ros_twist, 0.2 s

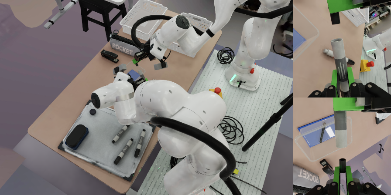R 494 17 190, 55 24 -80, 26 86 44, 13. L 413 79 132, -20 -84 -51, -61 -30 73, 19. Camera 50 710 1151, 26 -46 -85, -87 -49 0

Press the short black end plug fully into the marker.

right_twist: {linear: {x: -0.054, y: 0.027, z: -0.038}, angular: {x: -0.01, y: 0.03, z: 0.00}}
right_gripper: {position: 0.000}
left_twist: {linear: {x: 0.000, y: 0.000, z: 0.000}, angular: {x: 0.00, y: 0.00, z: 0.00}}
left_gripper: {position: 0.000}
